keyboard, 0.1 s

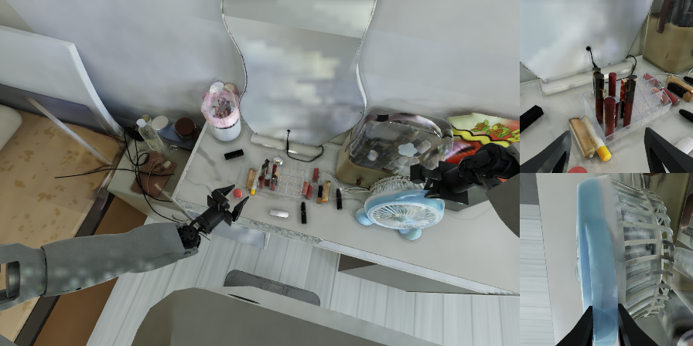R 470 671 236, -7 100 3, 22 -2 97, 19. L -64 784 273, 65 21 73, 74 0 -67, 59. Base. Head 15 66. Camera 931, 0 92 40, 100 0 0

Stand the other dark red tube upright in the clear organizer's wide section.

R> a2 s1 q1 x14
